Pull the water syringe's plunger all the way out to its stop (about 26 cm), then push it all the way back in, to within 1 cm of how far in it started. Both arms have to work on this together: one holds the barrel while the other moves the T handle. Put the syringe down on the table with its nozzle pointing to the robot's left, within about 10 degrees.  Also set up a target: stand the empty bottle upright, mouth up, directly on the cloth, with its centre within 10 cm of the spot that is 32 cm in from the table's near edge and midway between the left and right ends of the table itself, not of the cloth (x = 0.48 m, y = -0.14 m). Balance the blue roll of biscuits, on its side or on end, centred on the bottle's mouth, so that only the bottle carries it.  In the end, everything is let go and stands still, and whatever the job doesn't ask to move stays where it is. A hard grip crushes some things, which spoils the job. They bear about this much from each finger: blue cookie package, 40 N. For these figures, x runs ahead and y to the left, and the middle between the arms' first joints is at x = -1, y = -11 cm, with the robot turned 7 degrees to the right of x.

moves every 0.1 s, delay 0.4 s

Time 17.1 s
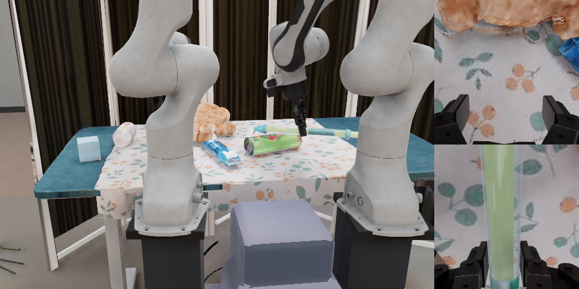C517 R569591556525597497522497598025e593447484 L459584587512595528592500462063e474448490

R500523512498495500490 L420507511506482500500
R501516514 L431505509506485500500
R501513513 L455503504504491501500
R501512512 L473500500503495501500
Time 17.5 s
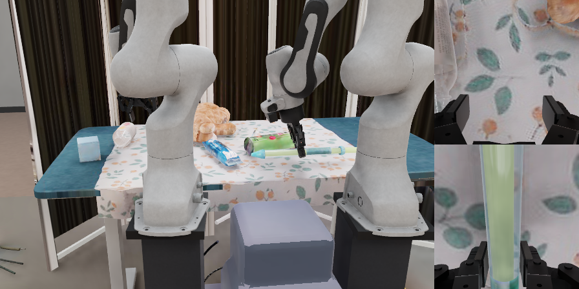C517 R567606554526596503494499600025e586451497 L432586591507593536598499482063e464450498

R501511511500499501531 L486498497502497502500
R501511510500499501531 L491496495502498502500
R501511510499499500531 L492495493502498502500
R501511509499499500522 L492495493502499502500
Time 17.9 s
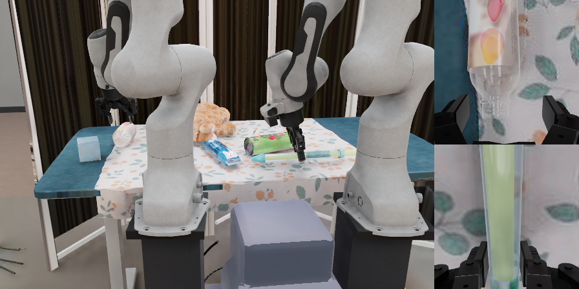C517 R567608554526596503492500600025e584452500 L415588595503591541600498496063e455453504

R501501508499499500539 L494496493
R501491506499499500529 L496496494
R494477504499502501527 L498496495
R488465502499506501515 L500496497
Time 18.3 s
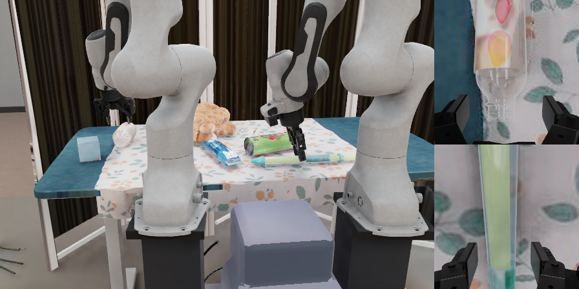C517 R567608555526597503492499600051e584452500 L413589596503591541600498498063e454454505

R471459501499515503500 L502496497
R456456501499523504500 L502496497
R437461502500532507500 L503498497
R424468503501539508500 L502499497
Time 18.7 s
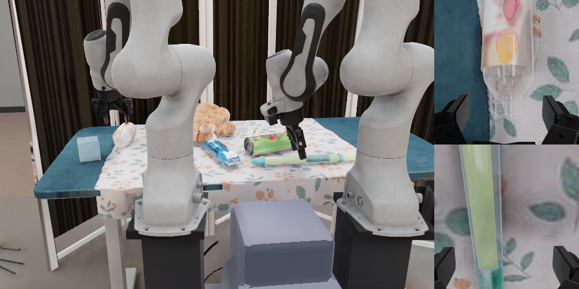C517 R567608558525597503493499600083e584452501 L411588595501591542600500498063e454454505

R416474503501544508500 L502500497
R414477503501547508500
R413484504501548508500
R413491506501548508500
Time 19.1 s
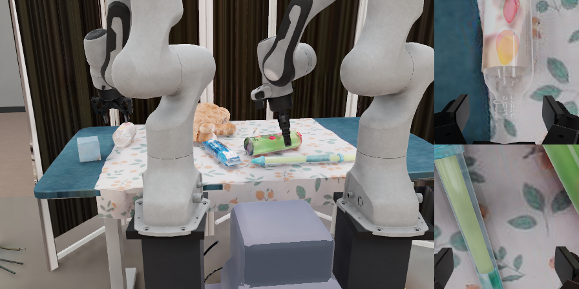C517 R555598562520598499517498599085e584451496 L411587595501590543600500498063e455453504

R417500505501546507500
R421508504501544506500
R432513502501537505500
R441516501501531505500
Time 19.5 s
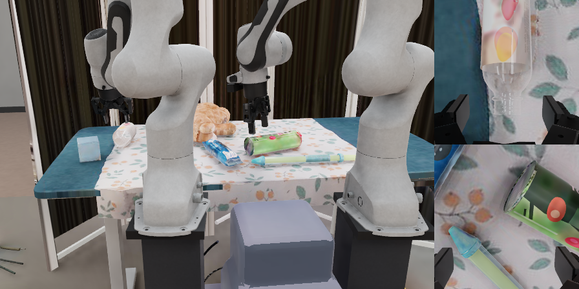C517 R534590566510599498554496584085e581451495 L412587594501591542600500498063e455453504

R460512497500520504500
R475507495498511503500
R486502494498506502500
R491498493498504502500
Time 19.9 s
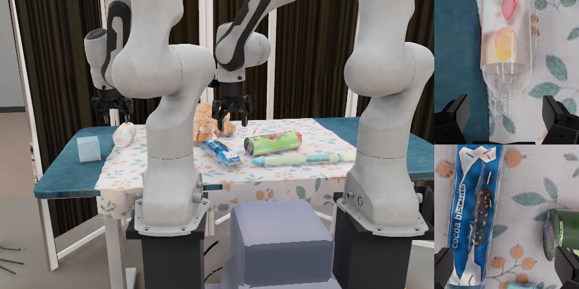C517 R511590570503600501587497549085e573455501 L412587594501591542600500498063e455453504

R492496492498503501500
R493497491498502501500
R493497491
R495497492
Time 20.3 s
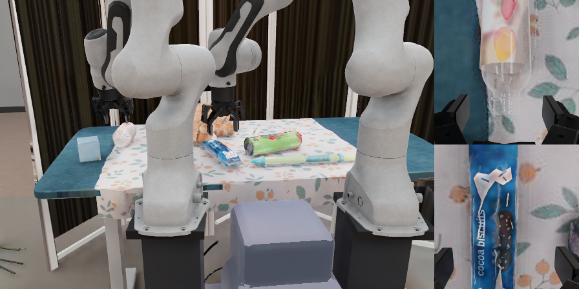C517 R505594571501600502592498539085e569458505 L412587594501591542600500497063e455453504

R498498494
R500498497
R502498499
R503498500
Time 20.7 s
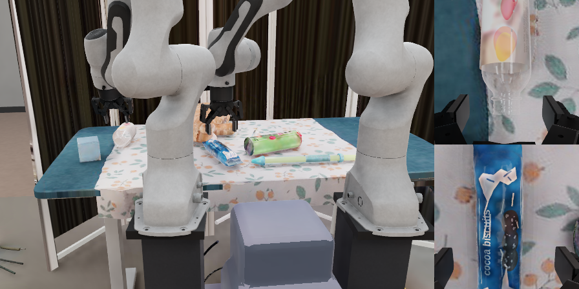C517 R504593571500600501593499537085e568458505 L412587594501591542600500497063e455453504

R502498500
R502498500
R502498500
R502498500
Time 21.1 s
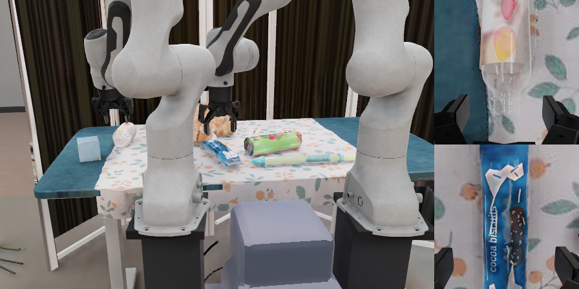C517 R503593569500600500593500537085e568458504 L412587594501591542600500497063e455453504

R502498500
R502499500
R502499500
hold
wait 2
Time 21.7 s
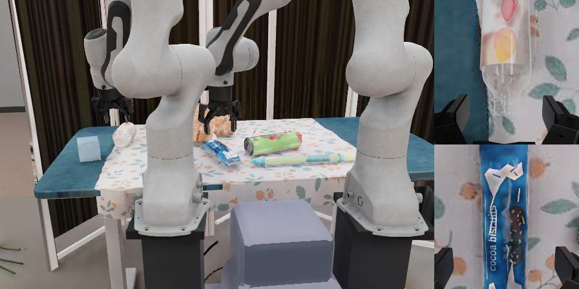C517 R503593569500600500593500537085e568458504 L412587594501590543600500497063e455453504

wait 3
R497515503 L498510501500501500505
R493528506500501500500 L496519501500503500505
R491530507 L496521502500504500500
R491541508 L494530507499503501500
R491546508 L494535512
R492543508 L494534514
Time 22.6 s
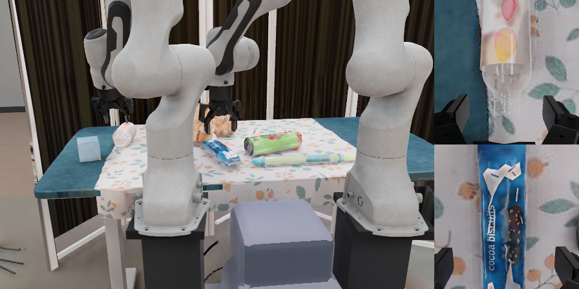C517 R503593569501600500593499537085e568459504 L412587594501590543600500498066e455453504

R493536507 L495534511
R494527507 L496532508
R494520507 L497528505
R495515507 L498524504
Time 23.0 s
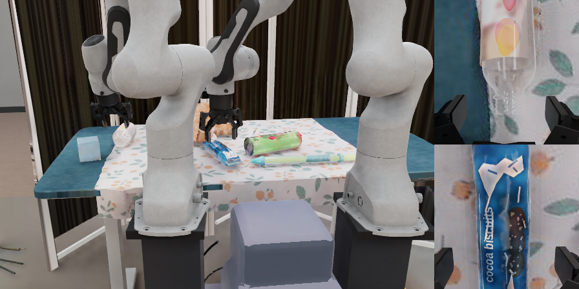C517 R503601569501600499593500536085e565461508 L411593594503591542600499496068e451456507

R495514506 L498520503
R495512506 L499517501
R495512506 L500515500
R495511506 L500514498
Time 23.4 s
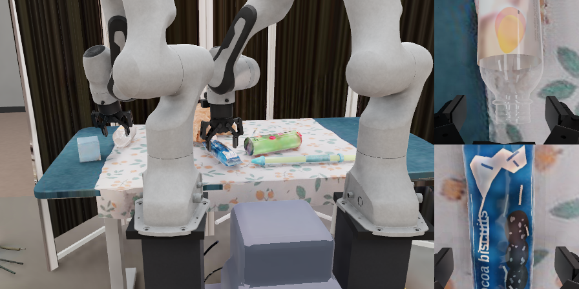C517 R504607568501600498593500536085e563464510 L410601595503591542600499496068e445460512

R495511506 L501514497
R495511506 L501512498
R495511506 L500510499
R496511506 L499508501
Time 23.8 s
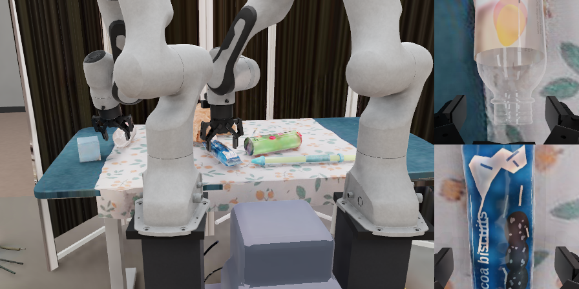C517 R504608568501600498593500536085e563464511 L410604595503591542600499496068e442462514

R496508505 L499507501
R497504505 L499506501
R497500504 L499506501
R498498503 L499506501
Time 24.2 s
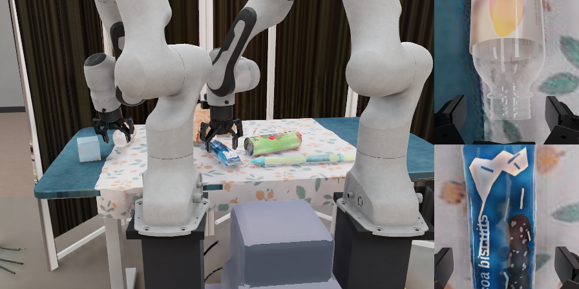C517 R504609568500600499593500536085e562465511 L411606594503590543600499496068e440463514

R499497501 L499505501
R501498499 L499503501
R501499498
R502499498
